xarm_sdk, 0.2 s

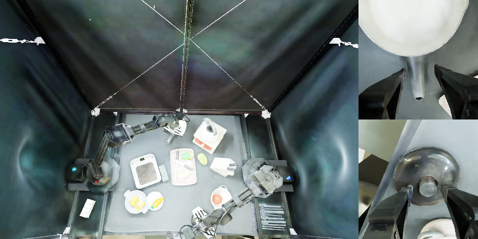R -250 -112 36, -1 2 -100, 86 51 0, 39. L 249 56 39, 2 -3 -100, -48 -88 2, 40. Camera -248 43 1250, 45 -2 -89, 0 -100 3
right.set_servo_cartesian([-250.1, -111.9, 36.0, -179.8, -1.4, 120.8])
right.set_gripper_position(570)
left.set_servo_cartesian([248.6, 56.4, 39.5, 179.1, -1.5, -28.5])
left.set_gripper_position(579)

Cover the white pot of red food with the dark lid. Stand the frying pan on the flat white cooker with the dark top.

right.set_servo_cartesian([-247.1, -113.0, 32.6, -179.9, -0.6, 120.8])
right.set_gripper_position(567)
left.set_servo_cartesian([245.9, 62.9, 22.9, 180.0, 0.1, -28.0])
left.set_gripper_position(578)
